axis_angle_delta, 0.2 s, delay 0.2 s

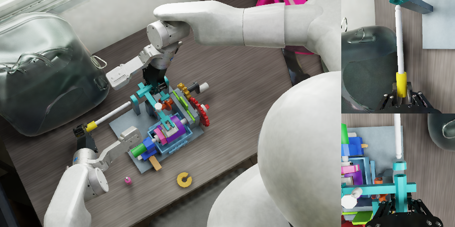R 462 15 132, -2 25 -97, 100 5 -1, 20. L 446 227 119, 69 -22 -68, -71 -3 -71, 18. Camera 52 198 1220, 27 -16 -95, -51 -86 0

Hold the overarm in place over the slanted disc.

right position: -0.1 0.0 -1.1; rotation: -0.71 -0.37 0.60 0.3; gripper: 0.0
left position: 0.0 0.0 0.0; gripper: 0.0
